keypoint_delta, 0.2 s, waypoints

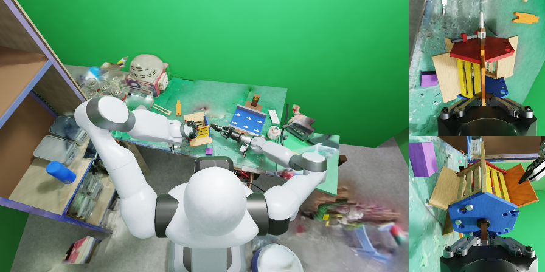R 55 1152 694, -89 0 45, 0 -100 1, 12. L -24 1068 628, 33 78 54, -21 -50 84, 6. Camera 1247, 1 88 48, 100 -1 0

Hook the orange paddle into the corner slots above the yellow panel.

R500500500500488500500512500 L498499500502502495501498503
